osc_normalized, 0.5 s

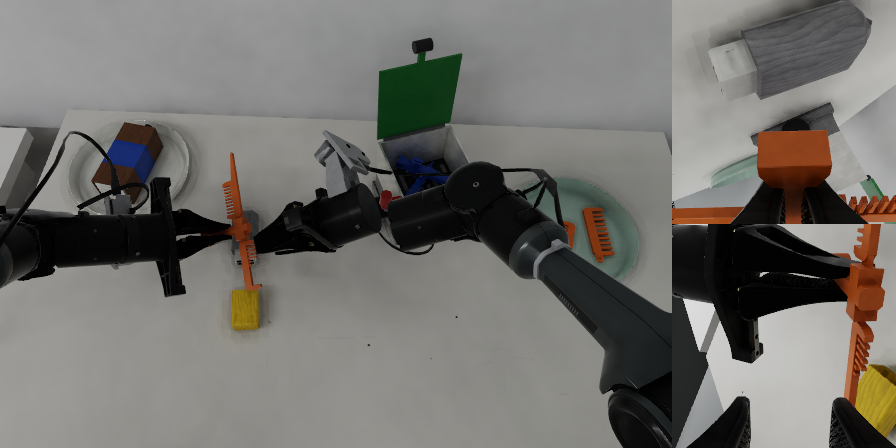R 377 124 141, -14 86 -49, 42 -40 -82, 36. L 415 208 86, 41 -74 -53, 90 25 36, 11. Camera 89 31 688, 50 4 -86, 7 -100 0

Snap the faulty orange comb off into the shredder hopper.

[0.026, -0.035, -0.092, 0.002, -0.003, 0.003, 0.24, -0.001, -0.002, -0.001, 0.003, -0.005, -0.005, 1.00]
